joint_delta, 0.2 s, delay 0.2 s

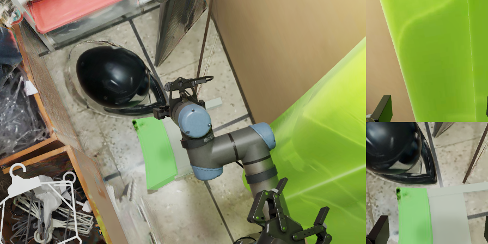R joints 85 -97 85 -102 -87 7, 540 -99 463, 41 1 -91, -19 -98 -10, 88. L joints -133 -82 -37 -76 79 11, 173 -212 961, 57 -79 -24, -82 -54 -16, 88. Camera 207 18 1808, 20 -9 -98, -39 -92 0

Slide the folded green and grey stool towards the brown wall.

R516505527483485517500 L492494512481489504500
